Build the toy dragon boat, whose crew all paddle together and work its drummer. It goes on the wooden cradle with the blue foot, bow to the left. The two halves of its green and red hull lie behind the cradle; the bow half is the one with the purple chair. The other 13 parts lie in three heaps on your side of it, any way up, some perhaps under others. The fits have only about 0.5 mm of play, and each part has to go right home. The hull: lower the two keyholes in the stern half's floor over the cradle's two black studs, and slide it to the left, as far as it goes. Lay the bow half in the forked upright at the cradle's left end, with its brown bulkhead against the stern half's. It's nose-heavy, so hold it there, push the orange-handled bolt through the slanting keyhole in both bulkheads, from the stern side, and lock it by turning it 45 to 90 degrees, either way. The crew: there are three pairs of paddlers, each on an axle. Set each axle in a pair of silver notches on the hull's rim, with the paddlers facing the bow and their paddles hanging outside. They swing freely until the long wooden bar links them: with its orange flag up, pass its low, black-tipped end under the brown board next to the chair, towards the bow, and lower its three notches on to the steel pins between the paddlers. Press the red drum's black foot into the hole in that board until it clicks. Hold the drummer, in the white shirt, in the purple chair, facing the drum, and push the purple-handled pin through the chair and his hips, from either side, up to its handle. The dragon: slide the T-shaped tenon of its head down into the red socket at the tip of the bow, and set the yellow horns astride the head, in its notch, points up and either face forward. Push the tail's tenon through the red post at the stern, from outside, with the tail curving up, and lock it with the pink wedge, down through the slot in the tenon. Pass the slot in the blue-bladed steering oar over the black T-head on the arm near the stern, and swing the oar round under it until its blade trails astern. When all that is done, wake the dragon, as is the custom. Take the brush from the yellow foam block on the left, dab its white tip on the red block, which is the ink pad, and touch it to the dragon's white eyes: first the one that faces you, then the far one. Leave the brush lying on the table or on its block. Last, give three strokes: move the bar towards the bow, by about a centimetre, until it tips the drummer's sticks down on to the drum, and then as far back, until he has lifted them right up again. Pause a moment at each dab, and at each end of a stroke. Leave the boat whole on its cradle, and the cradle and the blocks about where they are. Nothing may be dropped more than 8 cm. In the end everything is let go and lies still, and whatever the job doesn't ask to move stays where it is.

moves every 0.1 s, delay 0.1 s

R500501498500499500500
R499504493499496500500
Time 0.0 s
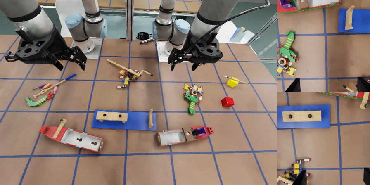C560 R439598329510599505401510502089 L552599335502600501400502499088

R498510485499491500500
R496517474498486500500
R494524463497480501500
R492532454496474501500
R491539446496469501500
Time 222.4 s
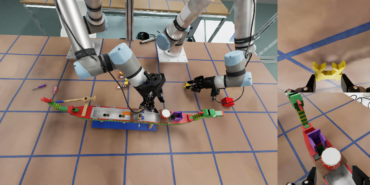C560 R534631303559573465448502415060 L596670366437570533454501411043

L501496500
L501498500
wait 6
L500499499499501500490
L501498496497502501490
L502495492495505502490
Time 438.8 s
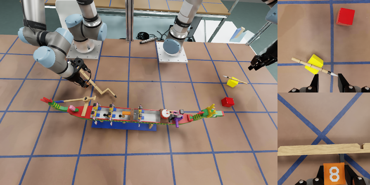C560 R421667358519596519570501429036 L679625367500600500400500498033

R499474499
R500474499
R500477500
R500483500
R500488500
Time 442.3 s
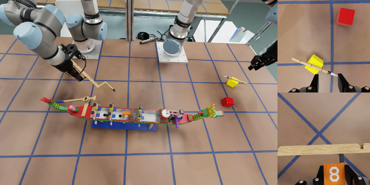C560 R421640348511599510577498436036 L679625367500600500400500498033

R524389395464472521490
R521413423473480515490
R535384415467477517490
R529410438475483513490
R540386435470481514490
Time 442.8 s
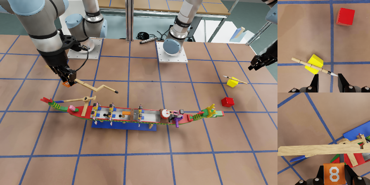C560 R427613322495598481590496456036 L679625367500600500400500498033

R532413454478486511490
R537402456476486511490
R533415466479489509490
R525437476485492506490
R516459485490495504490
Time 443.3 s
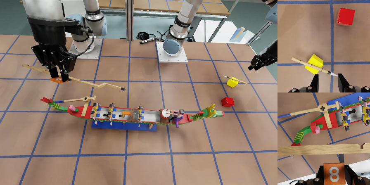C560 R437584308488589456596498472036 L679625367500600500400500498033

R509478492495497502490
R504490495497498501490
R501496497
R500499498
hold
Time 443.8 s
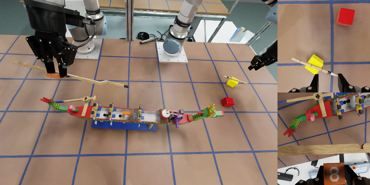C560 R441576305488585449597499475036 L679625367500600500400500498033

hold
R499502500
R499503500
R499502500
R500502500
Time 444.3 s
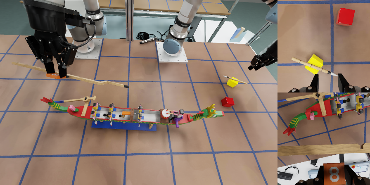C560 R440576304488585449597499476036 L679625367500600500400500498033

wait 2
R501501499
R504502496499500501490
R507505490497499502490
R513509483494498502490
R518513477491496503490
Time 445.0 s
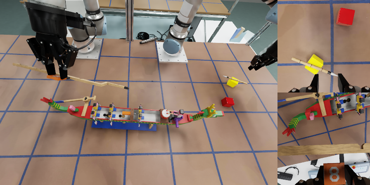C560 R441577303488584448597499476036 L679625367500600500400500498033

R524518472489495504490
R529521468487494504490
R534524467485493505490
R539527467483493505490
R542529470481493505490
